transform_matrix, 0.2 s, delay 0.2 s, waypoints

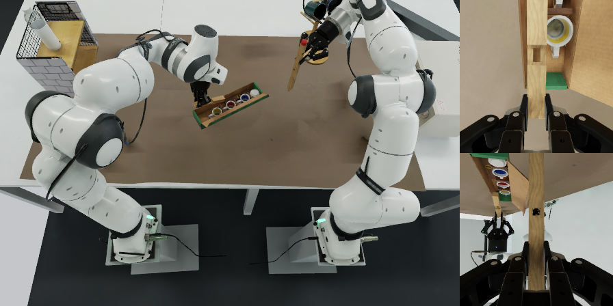R 562 -240 240, -60 70 -38, -76 -65 1, 18. L 441 156 120, -9 17 -98, -87 -50 0, 21. Camera -203 21 1079, 40 0 -92, 1 -100 0
right matrix: 0.245 -0.763 -0.598 0.562 -0.297 -0.646 0.703 -0.240 -0.923 0.006 -0.385 0.240; gripper: 0.018
left matrix: 0.493 -0.865 -0.092 0.441 -0.849 -0.502 0.165 0.156 -0.189 -0.004 -0.982 0.120; gripper: 0.021

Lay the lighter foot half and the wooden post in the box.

right matrix: 0.251 -0.762 -0.597 0.562 -0.298 -0.648 0.701 -0.240 -0.921 0.002 -0.389 0.240; gripper: 0.000
left matrix: 0.501 -0.860 -0.094 0.441 -0.845 -0.510 0.164 0.156 -0.188 -0.003 -0.982 0.113; gripper: 0.000
